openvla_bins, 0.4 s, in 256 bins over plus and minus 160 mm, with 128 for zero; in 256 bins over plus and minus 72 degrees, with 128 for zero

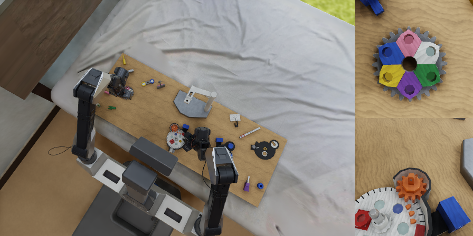R 45 106 1144, -43 -22 88, 69 -70 16, 28. L -315 -124 1209, 0 23 97, 97 23 -6, 82. Camera 1229, 0 -23 -97

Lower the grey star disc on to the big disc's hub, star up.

128 128 128 128 128 128 71 128 122 132 128 127 127 222
